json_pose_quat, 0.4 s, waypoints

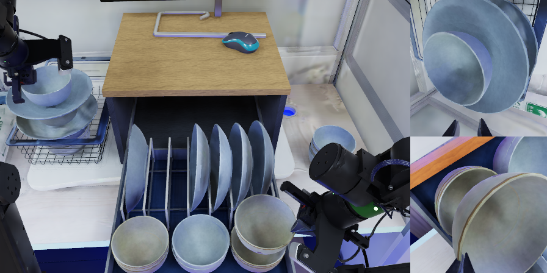R 78 -177 180, 23 41 -88, 41 78 47, 2. L 382 327 308, 54 7 -84, -84 -9 -54, 18. Camera -255 10 741, 71 -5 -70, -6 -100 1
{"right": {"position": [0.078, -0.177, 0.180], "rotation": [0.063, 0.233, 0.942, 0.234], "gripper": 0.002}, "left": {"position": [0.382, 0.327, 0.308], "rotation": [0.214, -0.716, 0.638, -0.183], "gripper": 0.018}}

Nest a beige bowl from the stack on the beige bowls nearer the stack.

{"right": {"position": [0.081, -0.172, 0.165], "rotation": [0.073, 0.263, 0.930, 0.246], "gripper": 0.000}, "left": {"position": [0.389, 0.328, 0.281], "rotation": [0.189, -0.707, 0.659, -0.172], "gripper": 0.019}}
